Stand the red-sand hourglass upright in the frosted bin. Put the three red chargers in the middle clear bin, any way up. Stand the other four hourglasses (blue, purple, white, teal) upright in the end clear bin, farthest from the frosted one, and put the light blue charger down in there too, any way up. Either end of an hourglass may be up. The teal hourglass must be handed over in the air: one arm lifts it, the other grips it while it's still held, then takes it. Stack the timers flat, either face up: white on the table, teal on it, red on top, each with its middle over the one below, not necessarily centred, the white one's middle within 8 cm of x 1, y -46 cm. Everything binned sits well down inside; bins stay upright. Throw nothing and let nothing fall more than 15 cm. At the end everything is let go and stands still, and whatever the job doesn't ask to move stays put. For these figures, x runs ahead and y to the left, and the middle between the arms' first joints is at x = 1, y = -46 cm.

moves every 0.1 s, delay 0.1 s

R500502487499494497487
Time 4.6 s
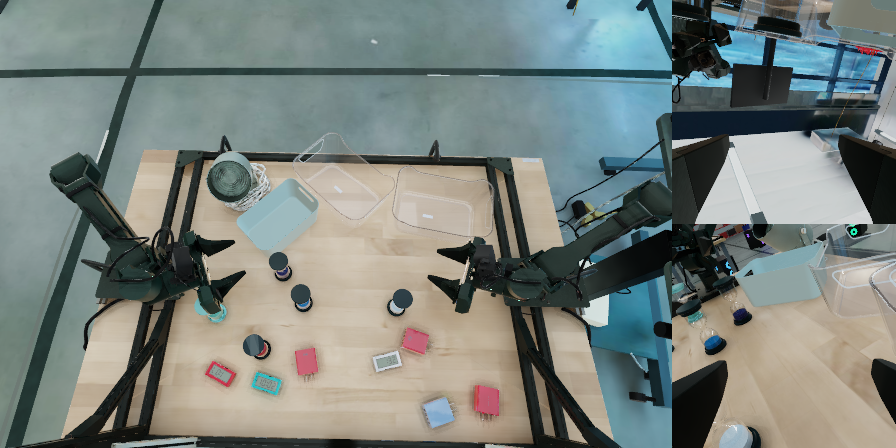C565 R560702314410525536543530585080 L452691314591505541459516590080

R499505473499487493487
R500509453499477485492
R500512439498470479500
R501513433499469473500
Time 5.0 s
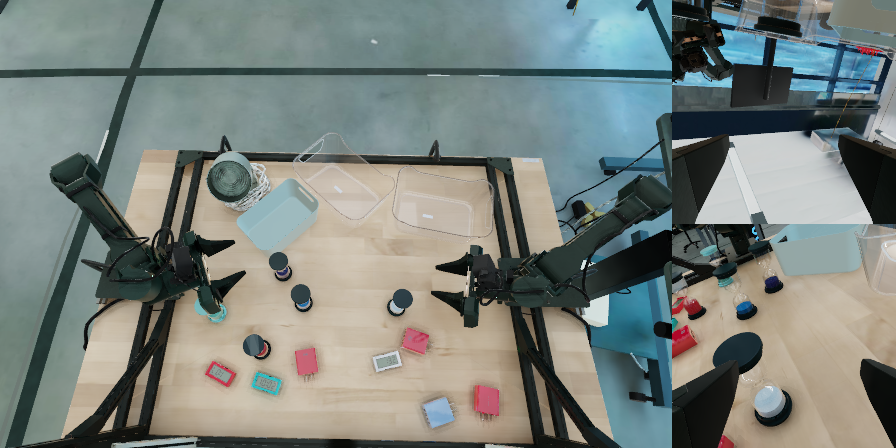C565 R560704301409537516527527592067 L452691314591505541459516590080

R502514433502469470500
R503513433505472468500
R503513433507474467500
R503512431510478466500
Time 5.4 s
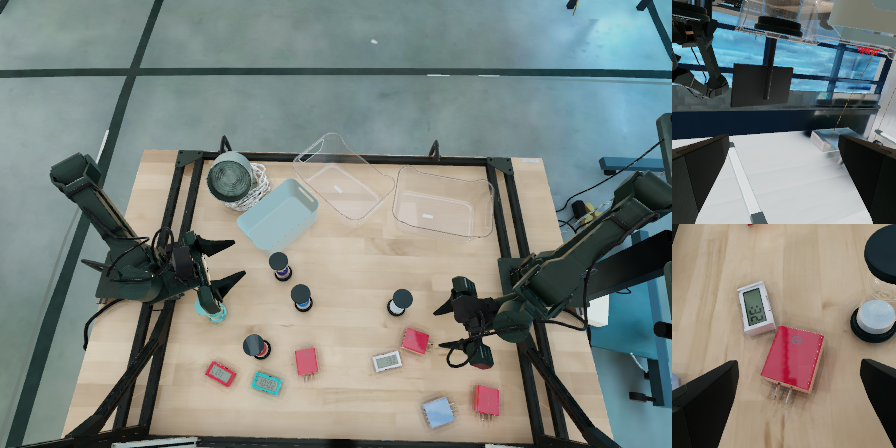C565 R560710274434573485497518598067 L452691314591505541459517590080

R504514429513480465500
R504515432514483470500
R504517437514486475500
R503516457510492484500
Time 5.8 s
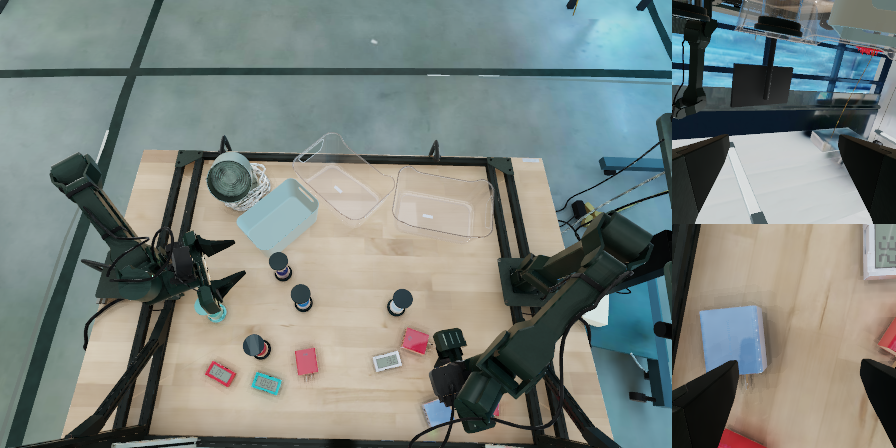C565 R561716247476596488477506597067 L452691314591505541459517590080

R503515472506495490500
R501509489503498496500
R501503496
hold
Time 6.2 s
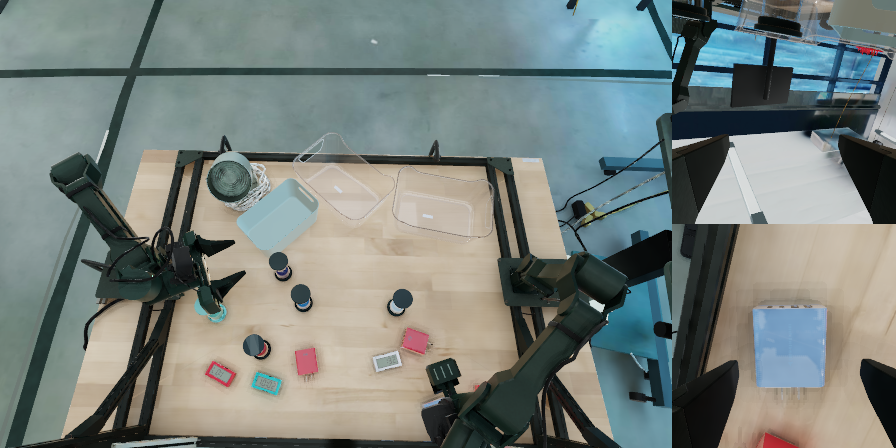C565 R562721237489599495471502596067 L452691314591505541459516590080

hold
R502501500
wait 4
R499512497501500498500
R498524494502500496500
R499526496502500497500
R500519498
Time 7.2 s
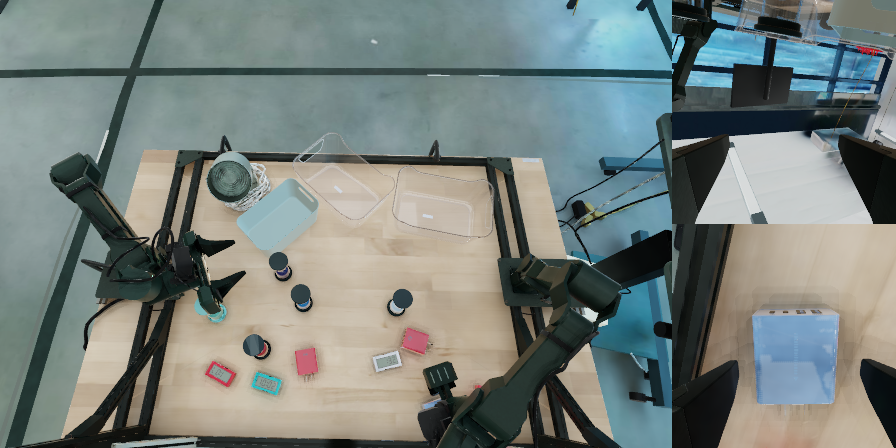C565 R562727236492600497471501596067 L452691314591505541459516590080

R499510500
R500504499
hold
hold
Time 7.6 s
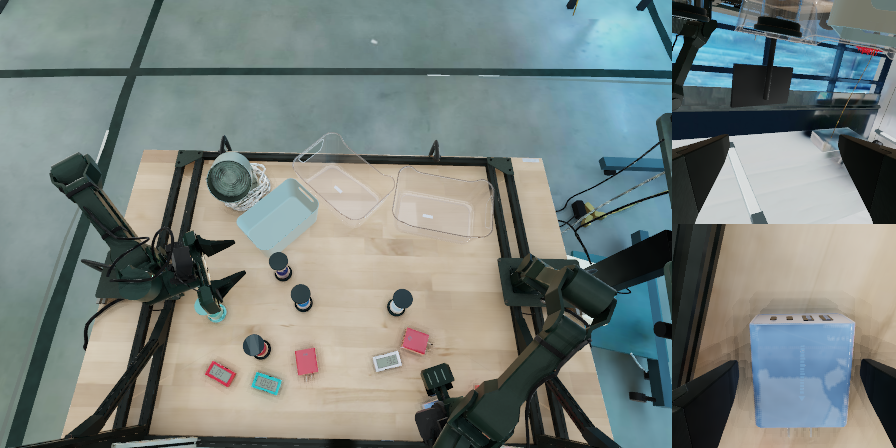C565 R562731236492600497471501596067 L452691314591505541459516590080

R499500500500500500460
R499501501500501499460
R500500500500500500460
R500499499500500500460
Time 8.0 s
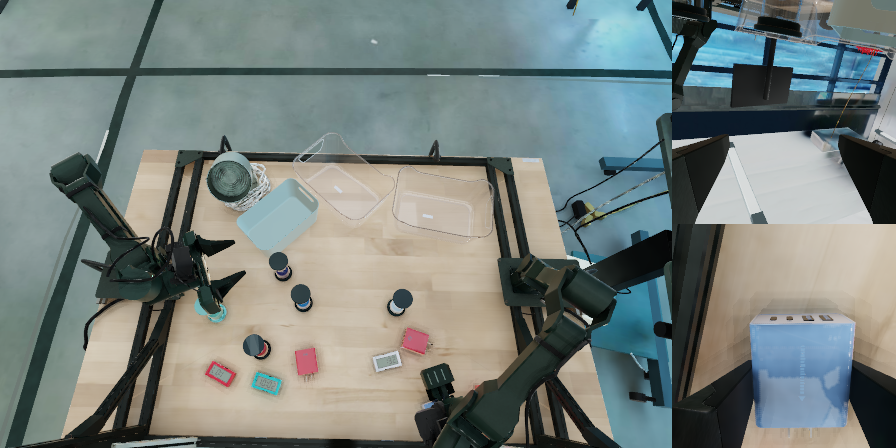C565 R562731236493600497471501596048 L452691314591505541459516590080

R500500499500500500460
R500500500500500500460
R500489500500499500490
R501479501500497500490
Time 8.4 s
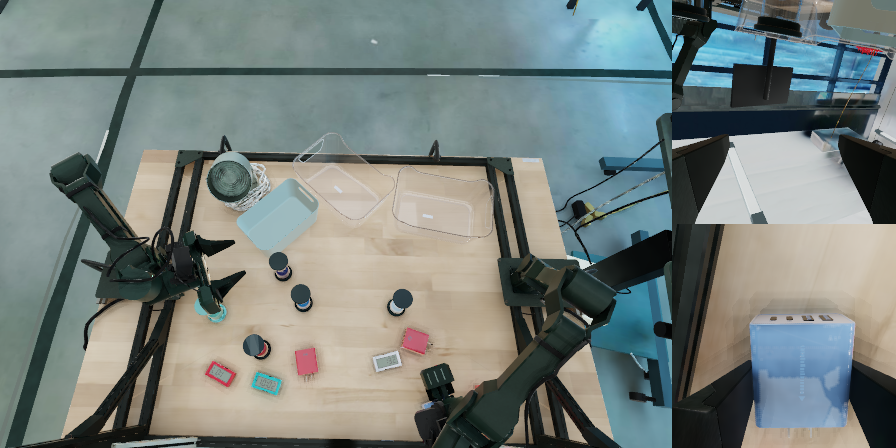C565 R562731236493600497472500596048 L452691314591505541459516590080

R500468505500493500490
R501464509501490500490
R500477507501493500490
R500492503
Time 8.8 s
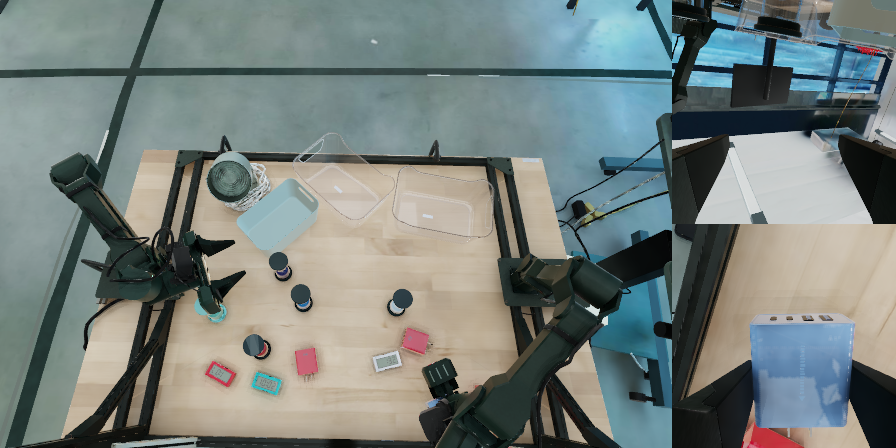C565 R562719238493600498463500593048 L452691314591505541459516590080

hold
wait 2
R501488512500495500490
R502476524501490500490
R504469545502483499490
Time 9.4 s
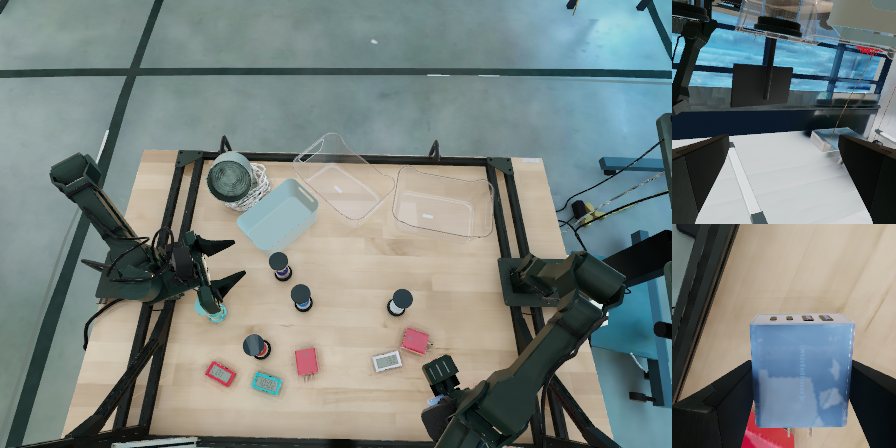C565 R562715241493600497458500591048 L452691314591505541459516590080

R507470560503478498490
R507476570502475499490
R508483572502475498490
R508490573502476498490
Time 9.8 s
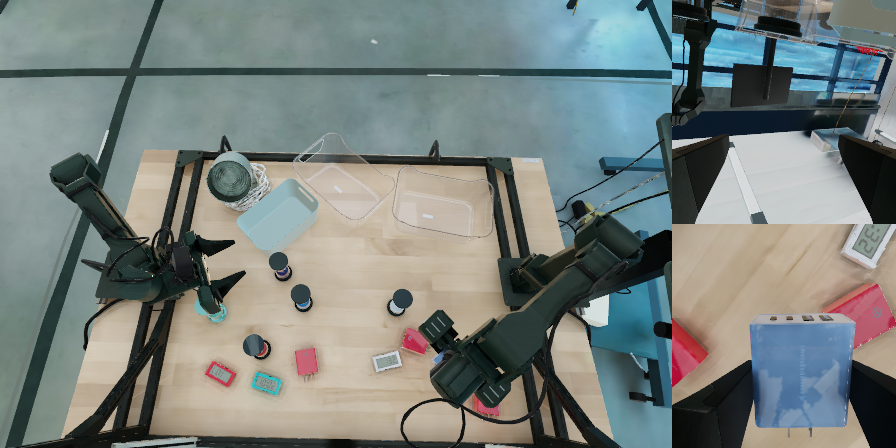C565 R564704265496600499433498574048 L452691314591505541459516590080

R507493574501477497490
R507496574500479498490
R508497575499481498490
R509498574499485499490
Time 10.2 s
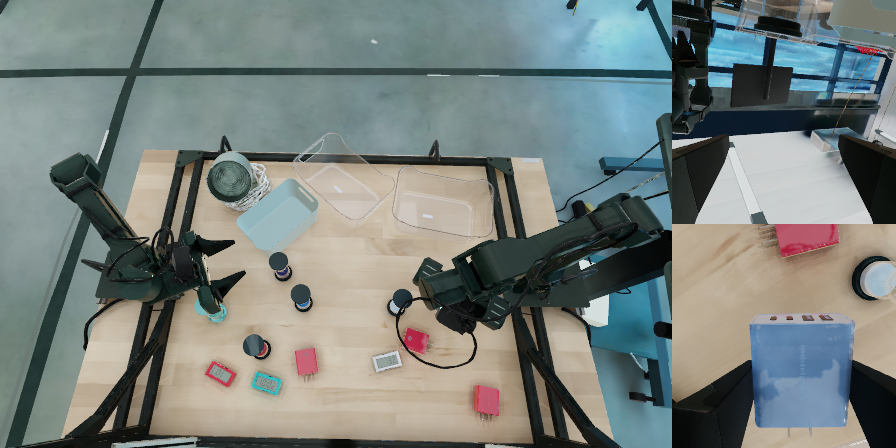C565 R567701295500600498414501551048 L452691314591505541459516590080

R508498574498487500490
R508500574498490500490
R507501574498491500490
R507508573498493501490
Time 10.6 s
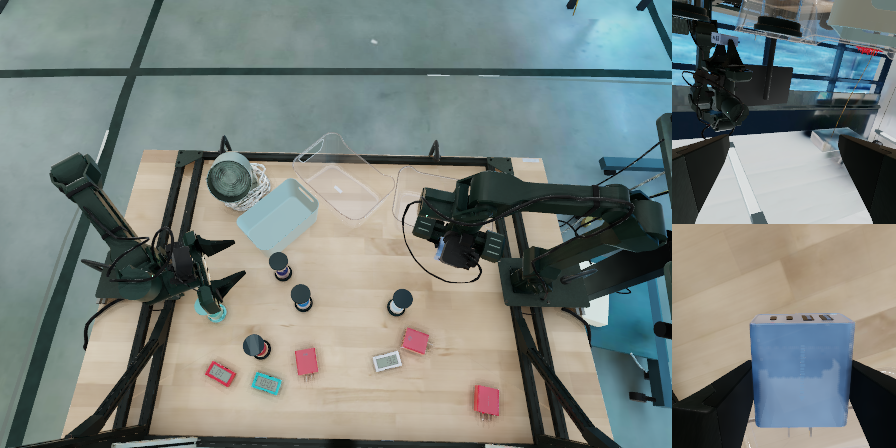C565 R570701326501600495407502536048 L452691314591505541459516590080

R508514572498494502490
R505527560499493502490
R504537548499492502490
R501543526499492501490
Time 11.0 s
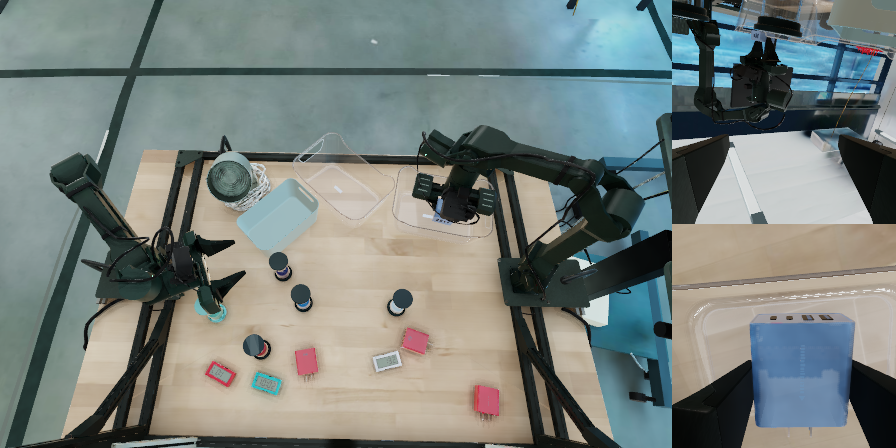C565 R573709352499600492404501527048 L452691314591505541459516590080

R500543512500495501490
R499534501
R500525501
R500515500
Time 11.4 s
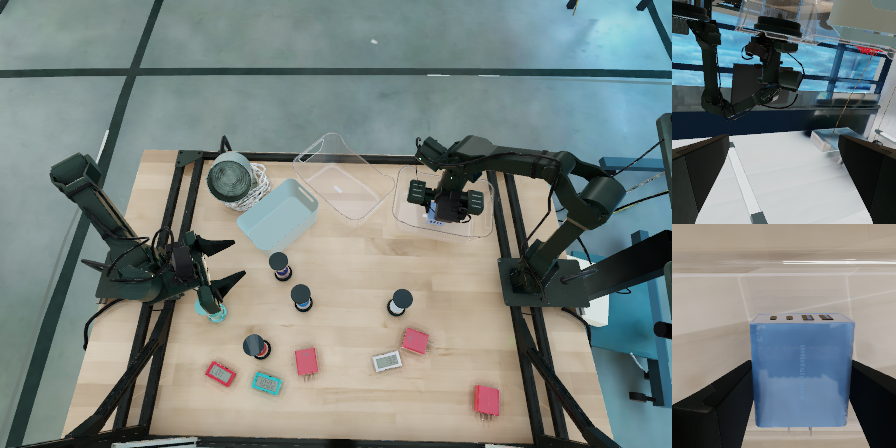C565 R573724357498600492402500521048 L452691314591505541459516590080

R500512500
R500506500
R500503499
hold
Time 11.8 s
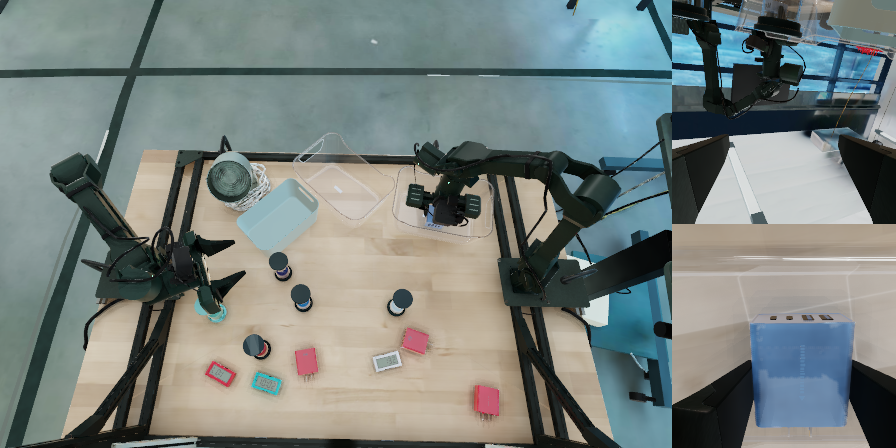C565 R573728357498600492402500521048 L452691314591505541459516590080

hold
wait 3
R500499500500500500519 L500500500500500500486
R500499501500500500519 L500499500500500500486
R500500500499500500516 L500499500500500500491
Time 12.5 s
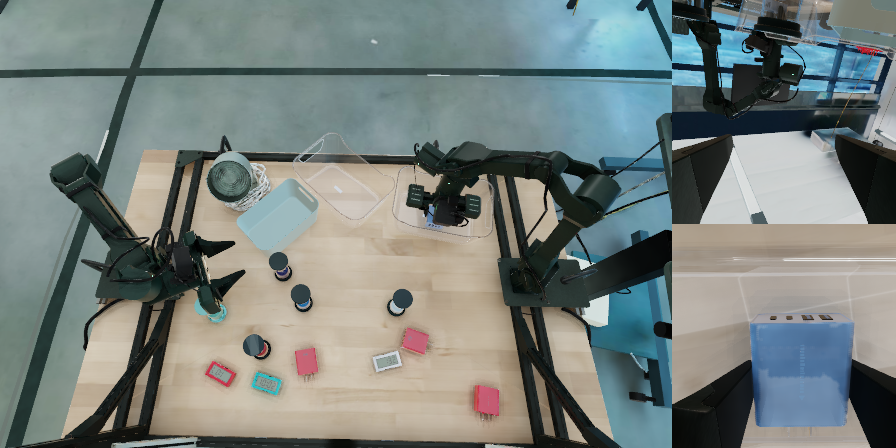C565 R573728357498600492402500521055 L452691314591505541459516590071

hold
hold
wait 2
R499487499500501500500 L502502493500504503500
R500476499501502500500 L504502485499509506500
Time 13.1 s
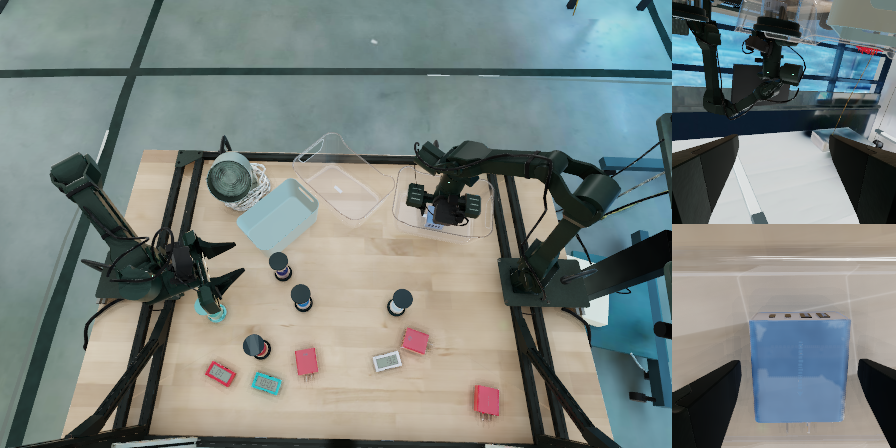C565 R573727357498600491402500521065 L452691314591505540459516590066

R500458493503517502500 L508506469499519516500
R501448485505531504500 L510508458499526524500
R502453472504540506500 L510509453499527531500
R503462463503540508500 L509509454501526534500
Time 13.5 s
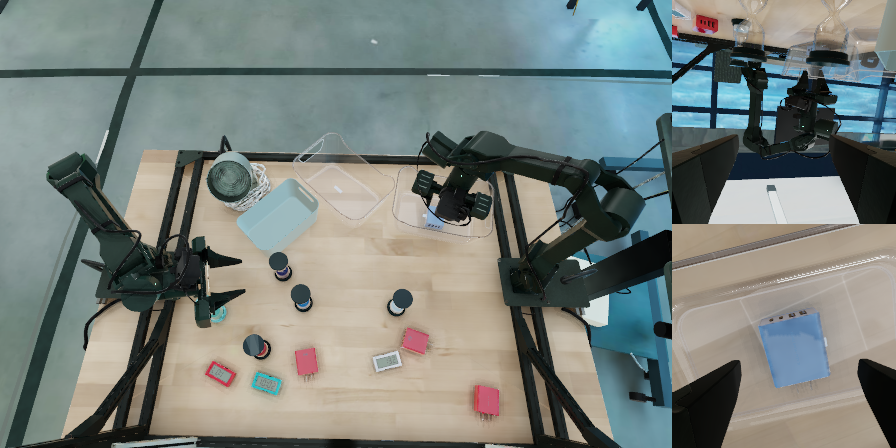C565 R573711352493600497412496547065 L454693301594529515482509598066

R503474456501539510500 L508508455503523536500
R504479454499539512500 L508510456505521538500
R505487451495535513500 L508511457505518536500
R504489450493533515500 L507513460506515534500
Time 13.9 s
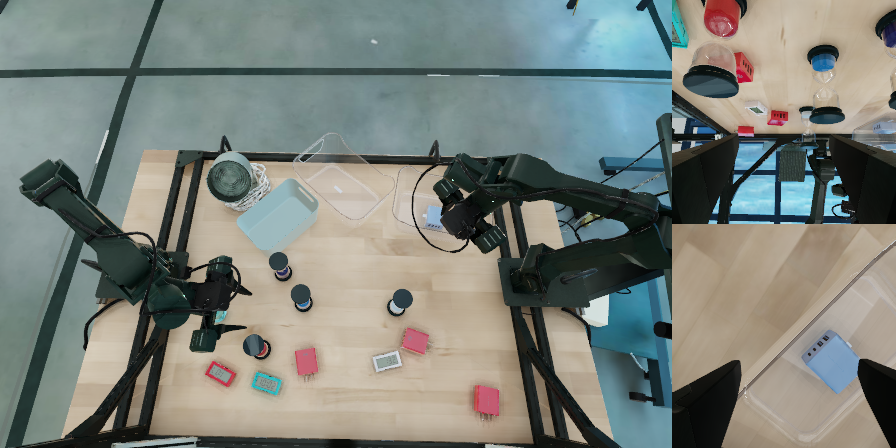C565 R574700335480598505450486586065 L457698283568573492510501599066

R504489445489527515500 L505514469505511525500
R504489441485522514500 L504511479504507517500
R504490447486511510500 L502507489502503508500
R504492455489503506500 L500502496
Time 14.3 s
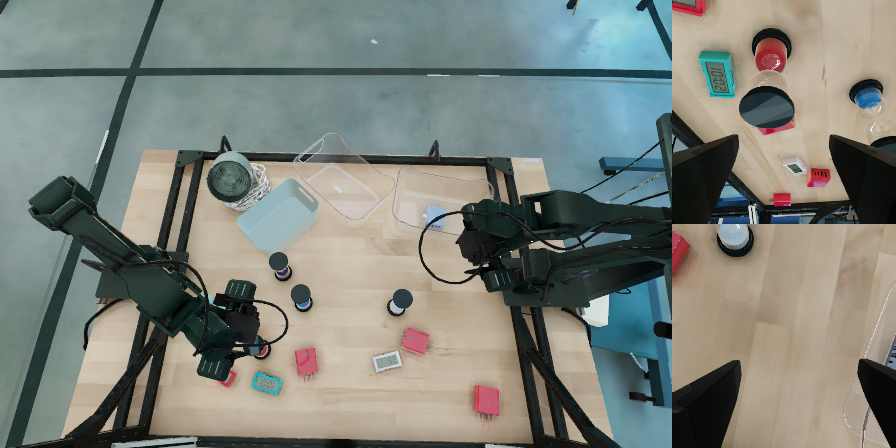C565 R576695312463593500485494599065 L459702272541591490523500597066

R502495477495500503500
R501499493
hold
hold
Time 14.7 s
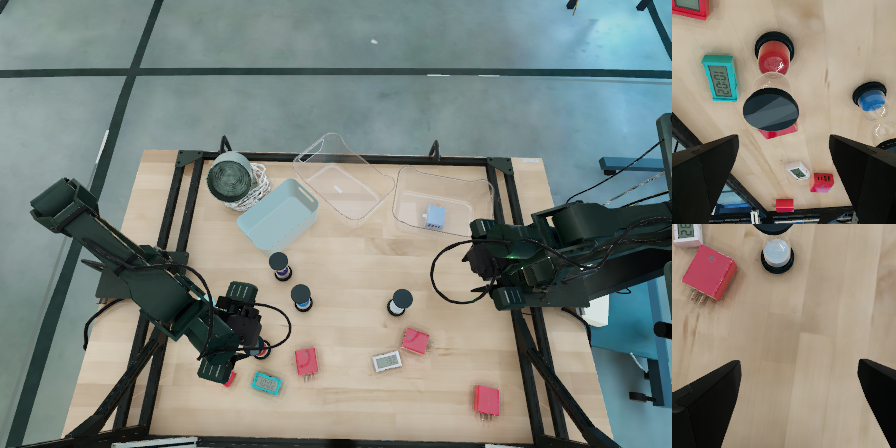C565 R576693304459591494487501599065 L459703272540591491524500597066

hold
L501514494501502505500
L502527490503503510500
L501527492502502508500
L501520497
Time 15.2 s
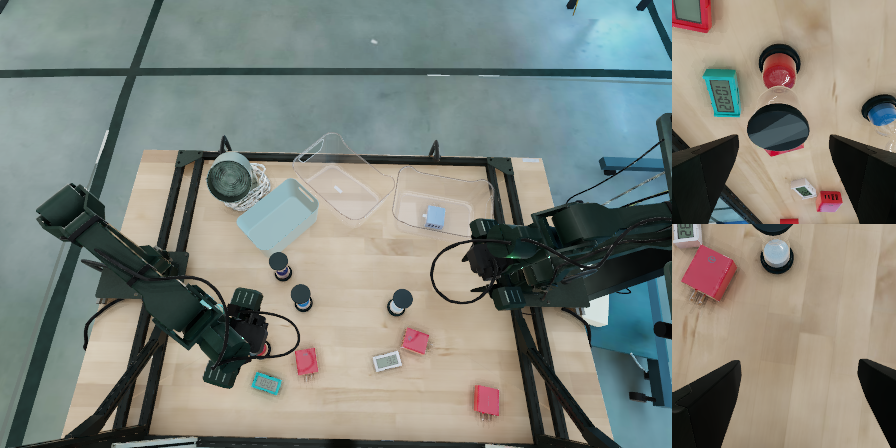C565 R576693304459591494487500599065 L460709270532594492525500597066

L500511500
L499504500
hold
hold
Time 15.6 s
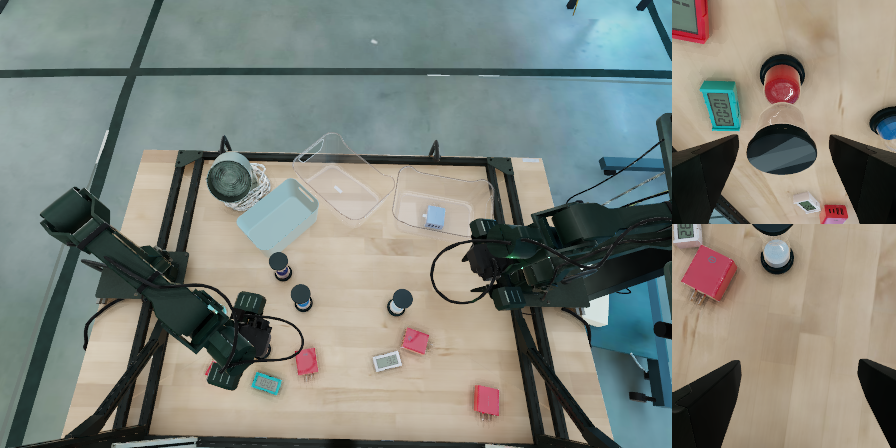C565 R576693304459591494487500599065 L460713270531595492526500597066

hold
L501499500500500500460
L500500500500500500460
L500499500500500500460
L500500500500500500460
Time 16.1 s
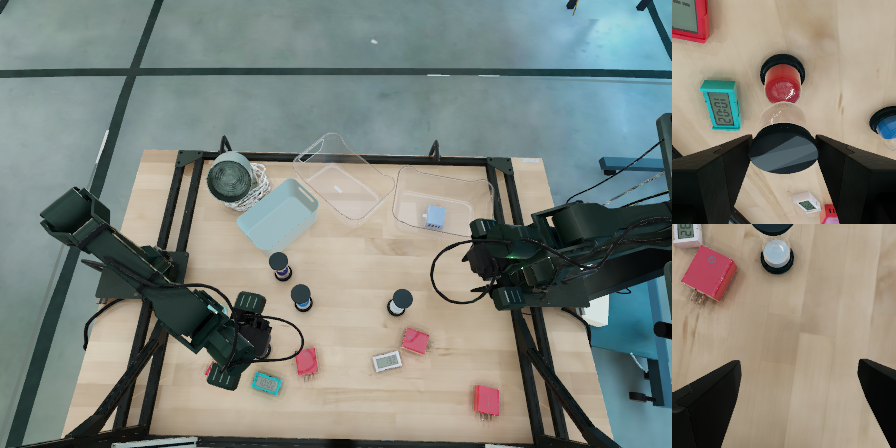C565 R576693304459591494487500599065 L460713269531595492526500597046

L501499499500500500460
L500499500500501500460
L500489500
L500479501
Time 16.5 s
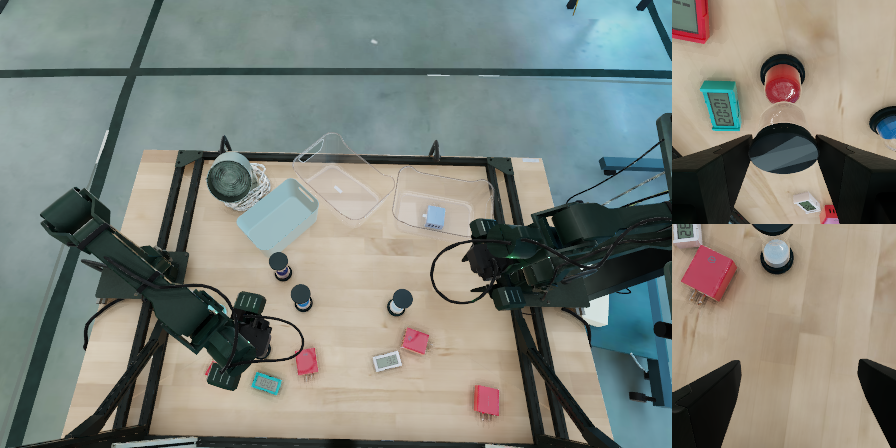C565 R576693304459591494487500599065 L460712270531595492526500597046

L501467499
L500463500
L500476500
L500491500
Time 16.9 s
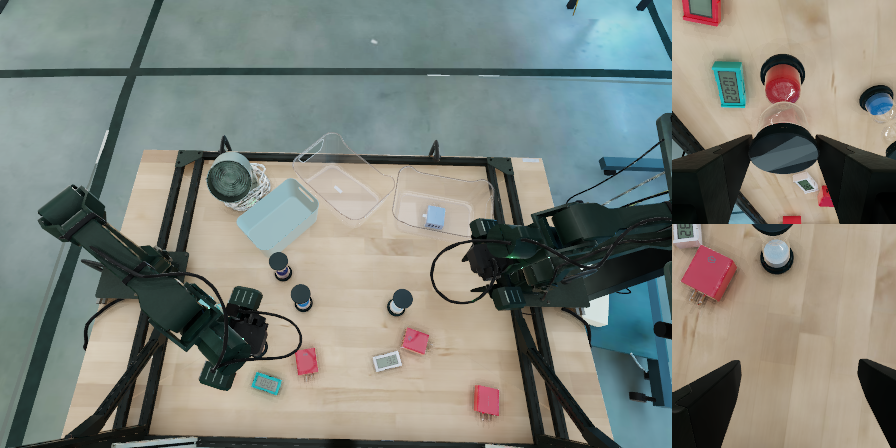C565 R576693304459591494487500599065 L460701270531595492526500597046

hold
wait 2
L500484502
L500467504500502501490
L503459521501503501490
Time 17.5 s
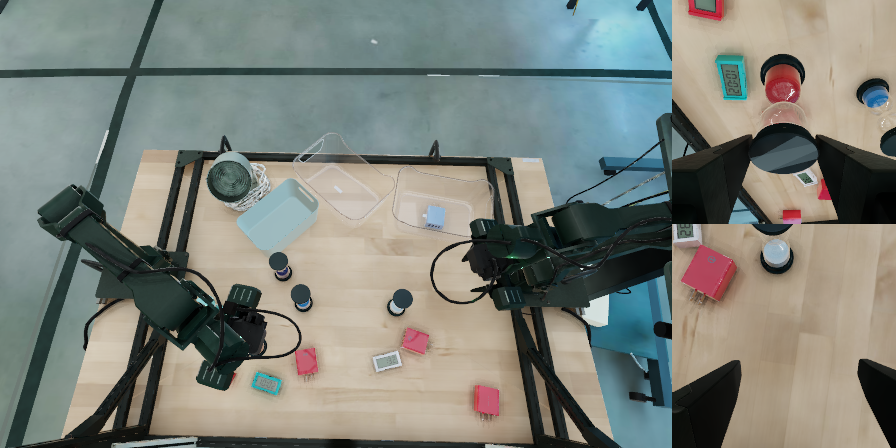C565 R576693304459591494487500599065 L460696270531595492526499596046

L505460538502503501490
L507471557502501502490
L508481568501500503490
L508492573
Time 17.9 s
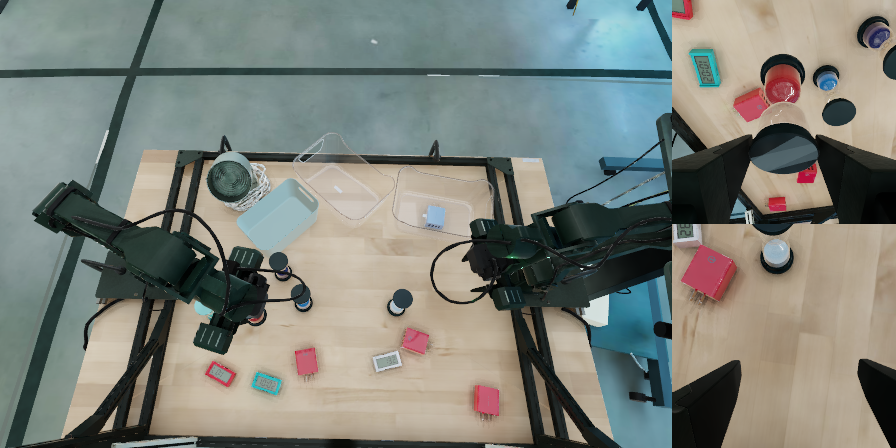C565 R576693304459591494487500599065 L462682287528596494528498596046

L508497574500500502490
L507503574500501501490
L507506574499502500490
L507514573499503499490
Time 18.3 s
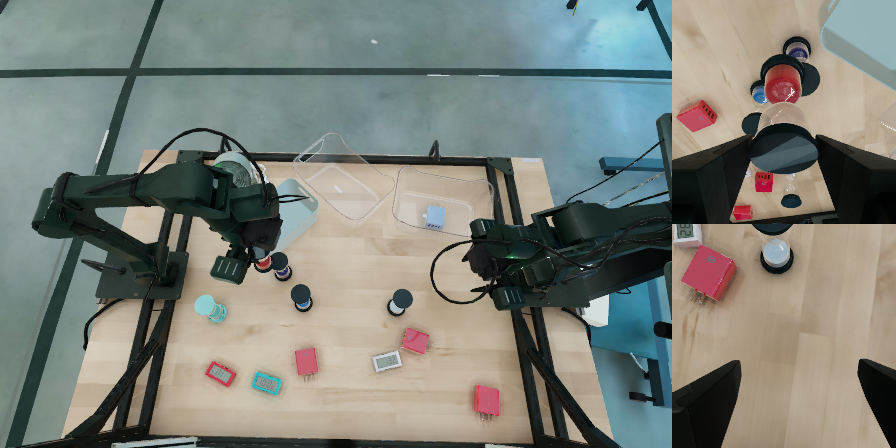C565 R576693304459591494487500599065 L465682317525597493529500596046

L506519571499503498490
L504533563500505497490
L504544556499506497490
L503548536500507498490
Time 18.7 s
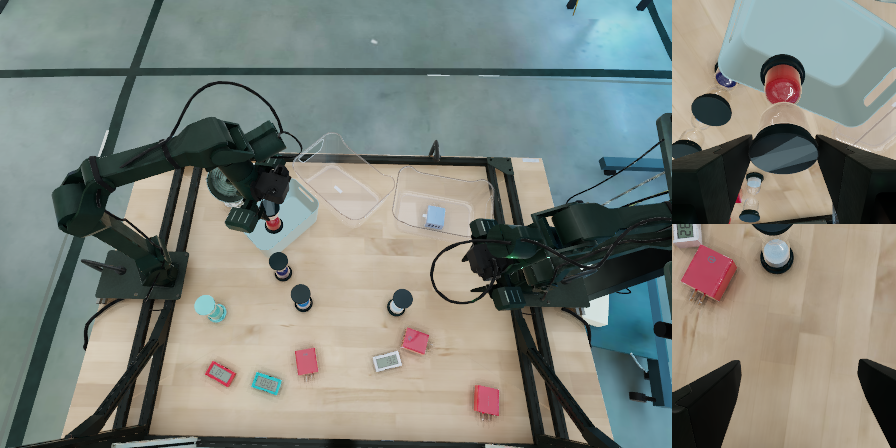C565 R576693304459591494487500599065 L467692344527596490534501594046

L501544520500507498490
L501533506500505498490
L500525503499502499490
L501516501
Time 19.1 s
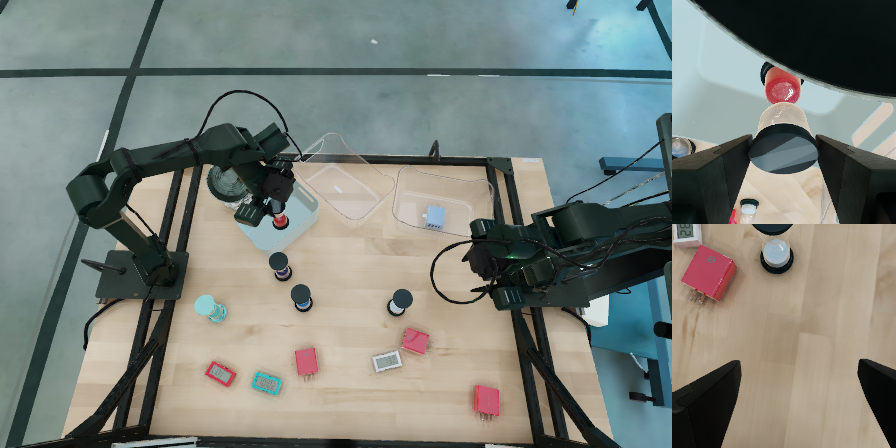C565 R576693304459591494487500599065 L468708351529595487542500591046

L499513500
L500506500
L500502500
hold
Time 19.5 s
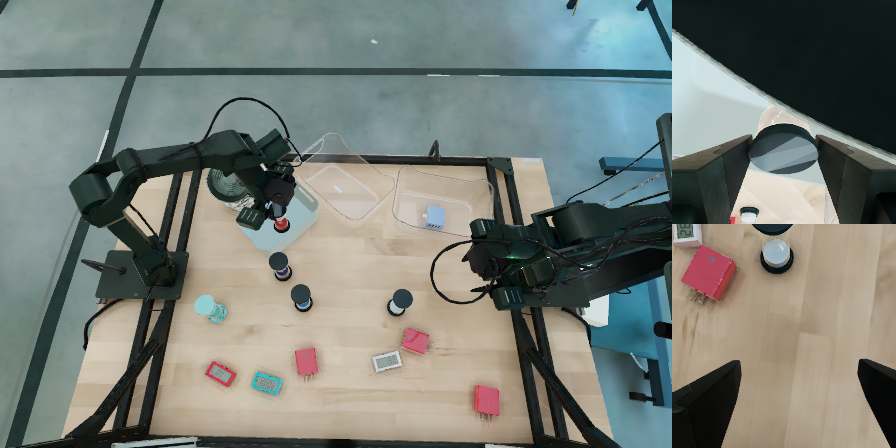C565 R576693304459591494487500599065 L468712351528595486542501591046

hold
L500501499500501500521
L500501499500501500521
L500500500500500500519
